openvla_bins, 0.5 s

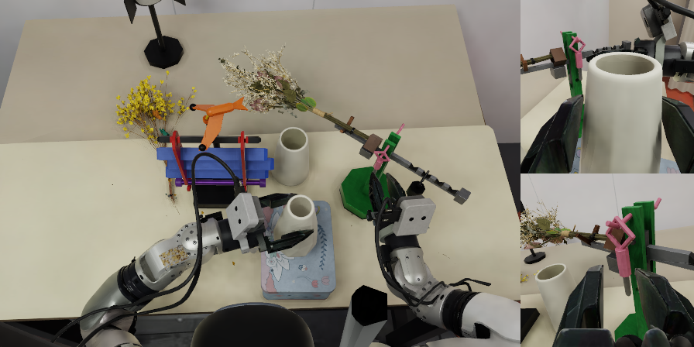R 204 8 754, -13 -87 47, 98 -3 21, 22. L 63 64 703, 96 -25 13, 28 85 -45, 54. Camera 864, -1 -46 -89

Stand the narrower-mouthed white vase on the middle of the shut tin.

128 128 128 128 128 128 70 132 129 128 127 128 130 39
